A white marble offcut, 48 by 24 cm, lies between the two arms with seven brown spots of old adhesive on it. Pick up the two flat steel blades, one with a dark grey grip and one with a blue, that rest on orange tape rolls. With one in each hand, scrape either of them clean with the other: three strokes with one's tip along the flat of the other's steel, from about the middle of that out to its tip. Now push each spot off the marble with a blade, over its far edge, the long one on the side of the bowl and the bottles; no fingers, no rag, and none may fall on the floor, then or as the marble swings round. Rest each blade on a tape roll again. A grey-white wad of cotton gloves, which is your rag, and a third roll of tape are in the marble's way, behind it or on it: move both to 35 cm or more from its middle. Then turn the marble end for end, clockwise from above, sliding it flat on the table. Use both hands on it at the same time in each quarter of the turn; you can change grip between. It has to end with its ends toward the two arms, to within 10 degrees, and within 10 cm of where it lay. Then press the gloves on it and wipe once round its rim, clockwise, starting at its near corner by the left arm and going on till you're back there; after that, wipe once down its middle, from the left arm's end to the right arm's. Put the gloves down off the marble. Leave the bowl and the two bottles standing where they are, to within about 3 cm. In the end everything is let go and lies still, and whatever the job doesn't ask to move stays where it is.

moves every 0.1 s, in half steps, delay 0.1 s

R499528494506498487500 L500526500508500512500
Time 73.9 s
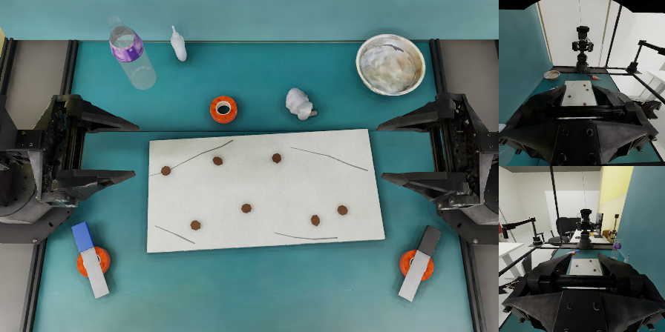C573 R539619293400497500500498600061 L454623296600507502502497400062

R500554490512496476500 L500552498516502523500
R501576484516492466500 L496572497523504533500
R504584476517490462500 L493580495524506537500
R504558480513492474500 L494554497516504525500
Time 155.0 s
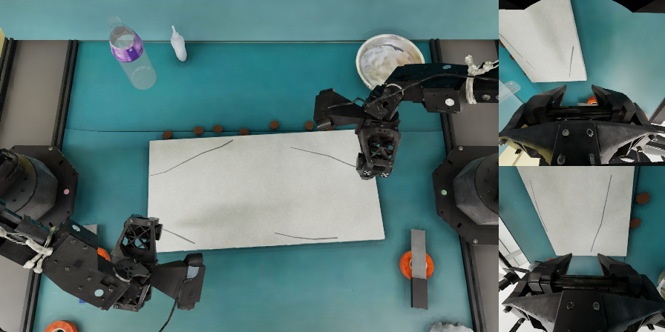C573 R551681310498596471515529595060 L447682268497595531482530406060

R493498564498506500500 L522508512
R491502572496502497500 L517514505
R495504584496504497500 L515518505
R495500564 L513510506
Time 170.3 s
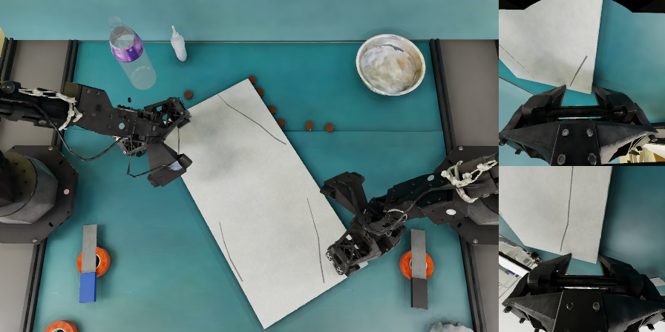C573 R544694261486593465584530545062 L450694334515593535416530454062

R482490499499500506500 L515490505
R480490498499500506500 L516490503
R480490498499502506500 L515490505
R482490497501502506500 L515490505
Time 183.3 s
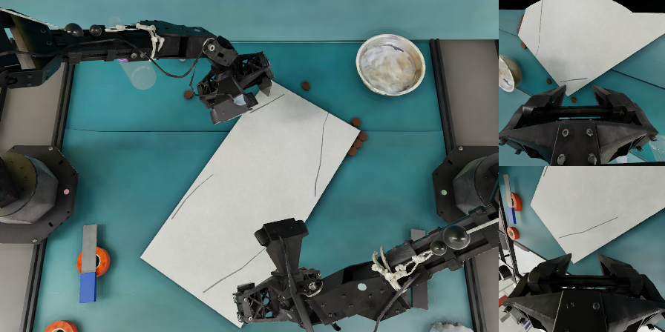C573 R499685249461592505588536529061 L495686345539592494411536471061

R538502548501486492500 L463492457497486506500
R539502546501486494500 L461494456497484506500
R547504553504480491500 L450498452497478508500
R556502561504476491500 L443498443497476508500
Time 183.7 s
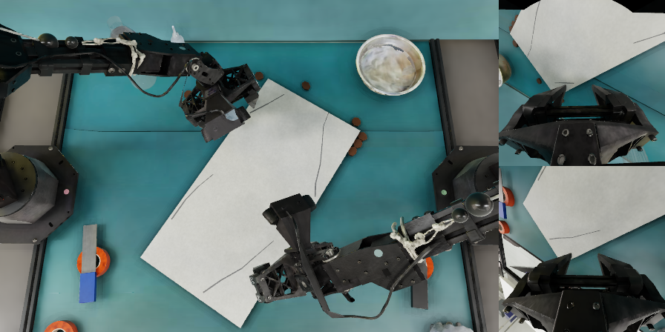C573 R507684257464593502586532541061 L487684337535593497414531459061

R541506546501486492500 L463498457499486506500
R539504546501486492500 L461500456499484506500
R548506549502478490500 L452500453499478508500
R556506561502476490500 L446498441497474508500
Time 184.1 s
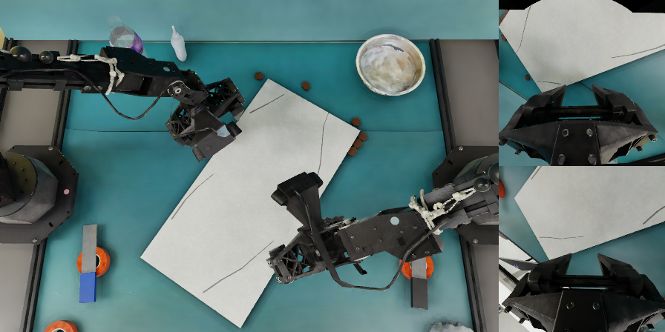C573 R514683266468595499580528553061 L480683328532595500419527447061

R539508546501488492500 L461502454499486506500
R538508548501486492500 L463504455499484508500
R545510555502476490500 L458506450498476510500
R547510565500476490500 L456504439498476510500
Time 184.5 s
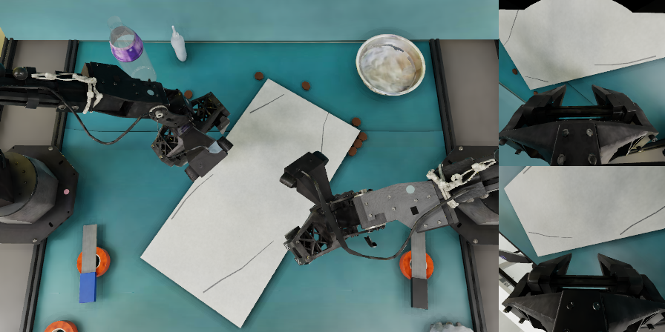C573 R521682275472596497573524564061 L473682319528596503427523436061

R542510573500476488500 L459504432498474510500
R538508572500474488500 L464506429498472510500
R532510561500478488500 L470506440500476510500
R526512561498476489500 L476506439500476510500
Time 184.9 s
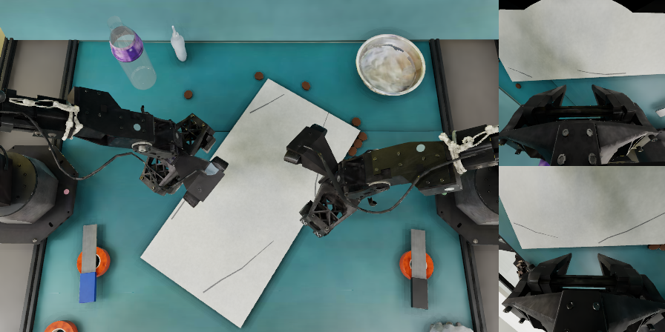C573 R527681288477597494561519577061 L467681307523597506439519423061

R522512569498470487500 L481506434500470510500
R516512560498478489500 L486508445503478509500
R505510562496480491500 L496504440503478509500
R495510564496472491500 L504504434503470509500
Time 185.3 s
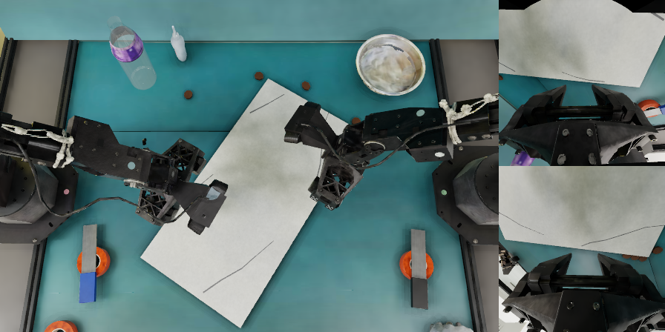C573 R531681299483598491548516586061 L463681295516598509452516414061

R492510557497478491500 L508508446503476509500
R485510560496478491500 L515506440503478507500
R476508563495470493500 L521508439504470509500
R480510555495476493500 L519508449505476507500
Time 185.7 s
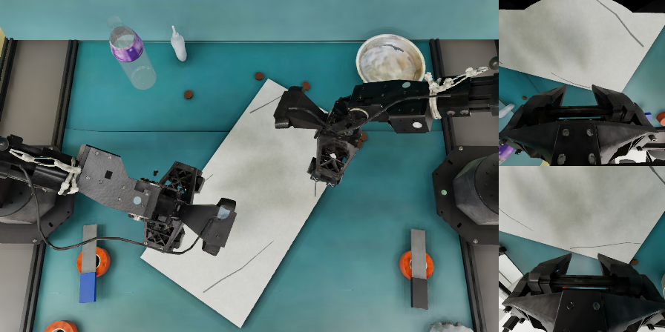C573 R530681309489599487531516594061 L465681285510599512469515406061

R473510560495478493500 L526508444505478507500
R464512563493472493500 L535510441505472507500
R463510556493474495500 L534508447505474507500
R463512560493476495500 L537508444507476505500
